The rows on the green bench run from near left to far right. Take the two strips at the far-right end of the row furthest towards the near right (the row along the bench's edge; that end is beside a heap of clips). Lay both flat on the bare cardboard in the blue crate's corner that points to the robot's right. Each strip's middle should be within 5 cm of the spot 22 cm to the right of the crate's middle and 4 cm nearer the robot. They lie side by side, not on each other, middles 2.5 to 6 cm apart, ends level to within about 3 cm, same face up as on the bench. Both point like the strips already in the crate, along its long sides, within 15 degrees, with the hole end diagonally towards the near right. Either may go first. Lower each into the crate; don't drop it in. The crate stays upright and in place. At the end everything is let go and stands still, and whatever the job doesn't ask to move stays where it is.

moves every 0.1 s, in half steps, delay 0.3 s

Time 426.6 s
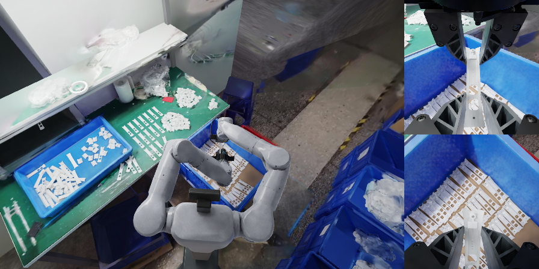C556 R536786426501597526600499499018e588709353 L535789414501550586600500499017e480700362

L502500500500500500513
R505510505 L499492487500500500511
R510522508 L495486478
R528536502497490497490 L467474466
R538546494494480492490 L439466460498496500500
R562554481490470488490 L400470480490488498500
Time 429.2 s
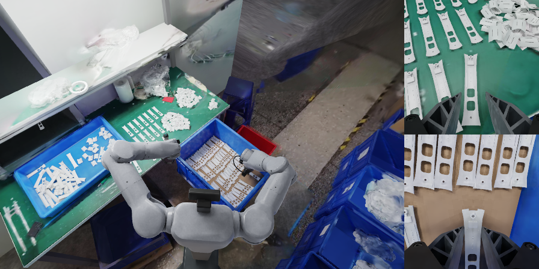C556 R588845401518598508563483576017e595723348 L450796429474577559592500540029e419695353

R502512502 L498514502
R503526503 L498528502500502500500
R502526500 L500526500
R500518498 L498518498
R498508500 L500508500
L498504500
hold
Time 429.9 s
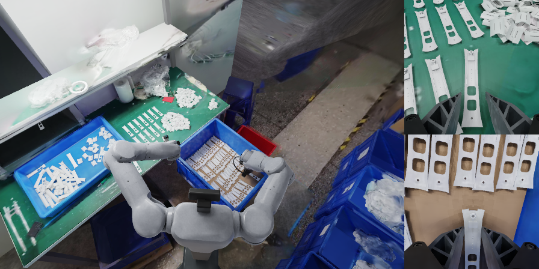C556 R589849402518598508563483576017e594726349 L450800429475577559592500539029e420697354

hold
hold
R500496500500500500528 L498502500500500500470
R500496500500500500528 L498500500500500500470
R498484500500500500522 L500500500500500500483
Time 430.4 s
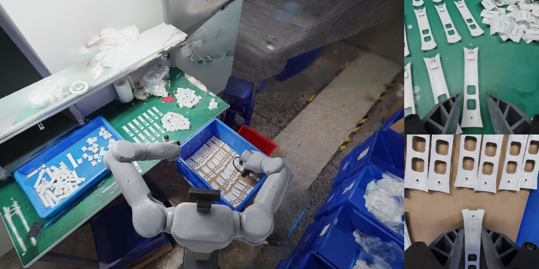C556 R589849401518598508563483576017e594726349 L450800429475577559592500539029e420698354

R498472500500502500505 L500500500500500500483
R491446502 L506484499500500500483
R483424502 L511468496
R469400509505510503500 L546454488510510500490
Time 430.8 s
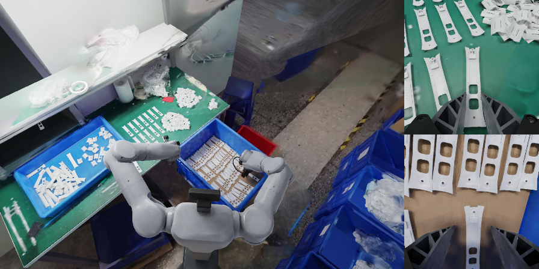C556 R588848401518598507563483576044e594724349 L450800429475577559592500539017e420697354

R462386512508518508500 L578448481518520502490
R455382517510522510500e521428478 L606466466516522504490e543476518
R452384520510526510500e512428482 L619478465514520503490
R449386525510526508500 L627490465512520503490
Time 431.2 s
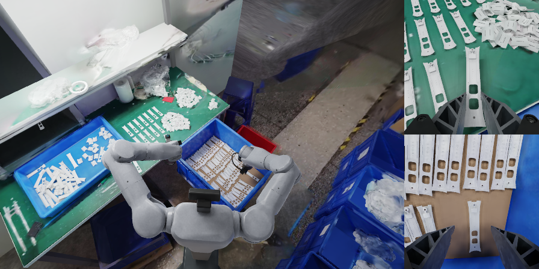C556 R583832401517598507567483572044e598715347 L455794428477573564594499535017e421694354

R444388528512526511500 L627498465512520503490
R440394530512526511500 L628504467511518505490
R436396531510528510500e469426503 L628506467511518505490
R430400536512528511500e449416509 L631506472512518503490
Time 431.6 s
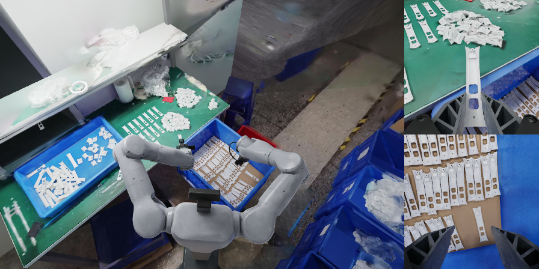C556 R573810404512599510581485557044e601703343 L478789422484565574597498523017e433692359

R433398544515528505500 L629508474510516502490
R426410547512532509500 L632506478512518503490
R421422550514534511500 L631504482514518503490
R425446553516538512500 L617500489512514503490
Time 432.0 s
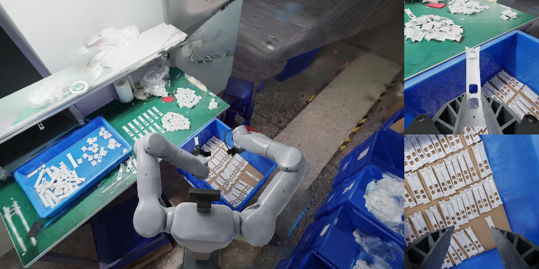C556 R559791410505599515593490536044e596691343 L503790416491558581599499512017e453695364

R429468550514538511500 L606496495508512500490
R447508543508526508500 L578494501504508499490
R458540540505512505500 L555494502
R476554523e491558531 L528496502
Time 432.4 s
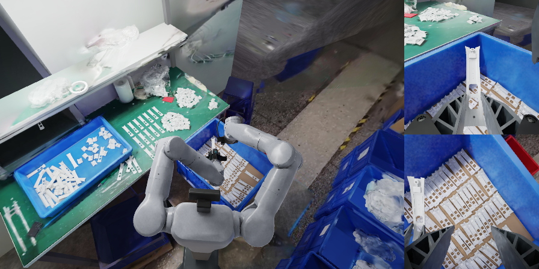C556 R544778419501597523600497508044e586684346 L527790414499551586600500501017e472699364

R489548512e505558522 L511498498e518492492
R497530503 L500502498e514490493
R502512500 L502496502
L502500500
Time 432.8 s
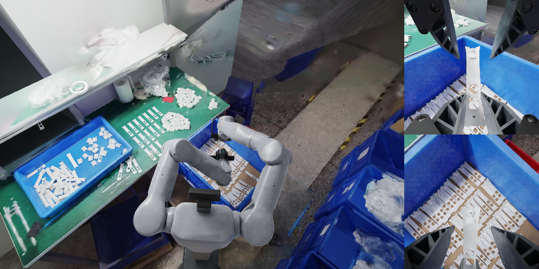C556 R536784427500596527600500500044e580689352 L536789415502550586600499498017e478701363

hold
hold
hold
hold
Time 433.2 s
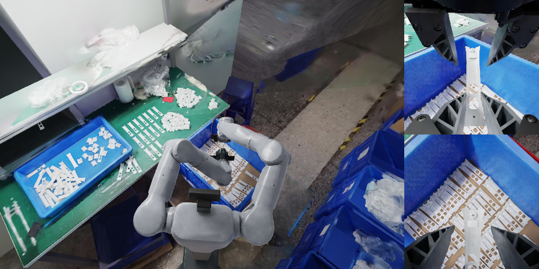C556 R536786427500597526600500499044e581693353 L536789415502550587600500498017e480700363

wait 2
R500500500500500500460
R500500500500500500460
R500500500500500500469
R500500500500500500483e506512501
R500500500500500500483e506512501
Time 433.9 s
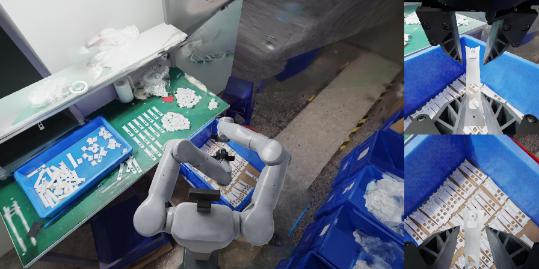C556 R536786427500597526600500499024e581693353 L536789415502550586600500498017e480700362

R500502498500500500483
hold
hold
L498498500500500500517
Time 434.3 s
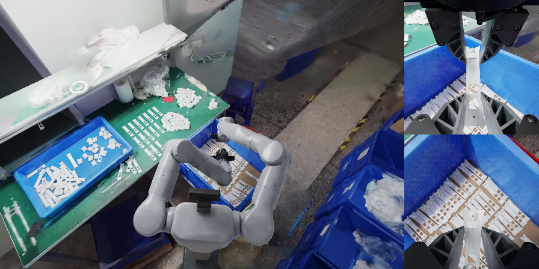C556 R536786427500597526600500499018e582694353 L536789415502550586600500498017e480700362

L498498500500500500517
R505510503 L496492489500500500514
R508520508e511534505 L495486478
R524534503495492497490e518542504 L484476464498508502500
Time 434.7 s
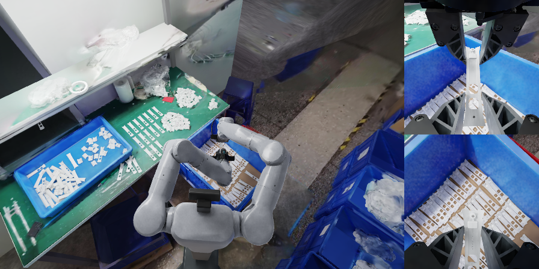C556 R536786427500596526600500499018e582695353 L536789414502550586600500498025e480700362

R534546495490482498490 L469470454496516501500
R549554482487470495490 L448468459494518501500
R564560469486462491490 L432470466492518500500
R576564456484460490490 L418476480494516501500
